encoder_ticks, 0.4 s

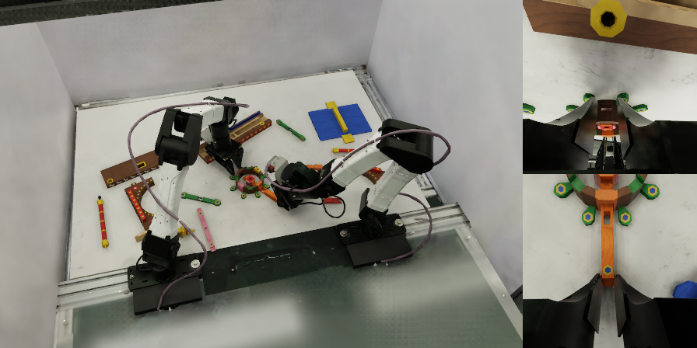R joints 64 76 20 8 18 18, 164 -74 19, 57 43 -70, 61 -79 1, 14. L joints -33 130 99 -60 4 -69, 326 48 20, -5 -5 -100, 60 -80 1, 26. Camera -595 162 1148, 61 -14 -78, -22 -98 0
2771,2918,2280,2145,2256,2258,14,1676,3522,3173,1362,2094,1265,26

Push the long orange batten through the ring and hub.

2771,2918,2280,2145,2256,2258,12,1669,3516,3163,1362,2097,1259,25
